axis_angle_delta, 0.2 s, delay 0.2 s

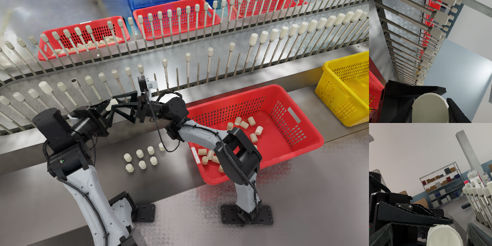R 265 226 389, -9 91 40, 87 27 -41, 65. L 262 254 376, 91 -34 -22, 34 32 89, 28. Camera -116 -4 874, 54 3 -84, 2 -100 -2

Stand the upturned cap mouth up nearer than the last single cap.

right position: 0.6 1.1 -1.3; rotation: -0.39 0.89 -0.23 2.2; gripper: 6.6
left position: 0.0 0.0 0.0; rotation: 0.80 -0.59 -0.13 0.3; gripper: 2.3
